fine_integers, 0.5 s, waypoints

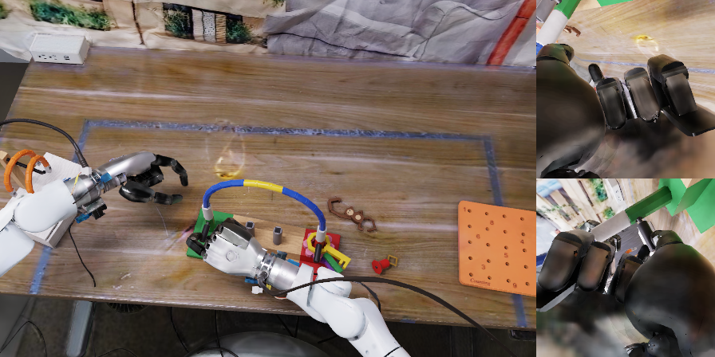R 442 139 94, 57 56 -60, -7 -69 -72, 10, tips 3 -151 240, 1 -170 240, 9 -146 145, 33 -145 138, 48 -147 128. L 519 189 154, -14 -78 -61, 99 -13 -6, 26, tips -36 151 231, -36 185 230, -13 155 133, 7 158 128, 24 168 121. Camera -8 -32 1105, 51 4 -86, 8 -100 0
44154,13883,9399,-22687,3801,-6751,974,258,-15094,23966,136,-16987,23956,903,-14565,14456,3286,-14544,13769,4821,-14732,12819,51919,18912,15417,17946,16219,-9455,2598,-3617,15111,23105,-3553,18516,23047,-1297,15525,13318,718,15838,12816,2373,16830,12079

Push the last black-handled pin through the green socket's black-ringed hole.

45011,13728,9315,-22696,3813,-6739,0,256,-15088,23969,134,-16997,23961,902,-14566,14456,3286,-14544,13769,4821,-14733,12819,51918,18911,15423,17953,16224,-9434,2877,-3598,15162,23088,-3543,18483,23038,-1293,15518,13326,717,15840,12814,2370,16836,12076
